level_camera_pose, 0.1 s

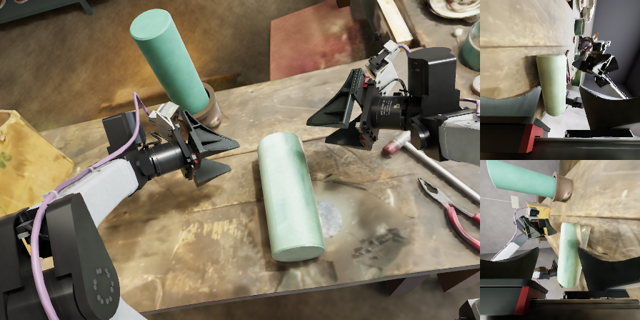R 37 553 380, -86 29 42, 37 92 12, 87. L -155 573 357, 81 37 46, 40 -91 3, 87. Camera 701, -19 84 50, 98 22 0
R509638345414529542537592512087 L461643339581537546540409503087

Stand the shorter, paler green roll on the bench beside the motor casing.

R511637343413527542533594506087 L462639339584532543535406502087
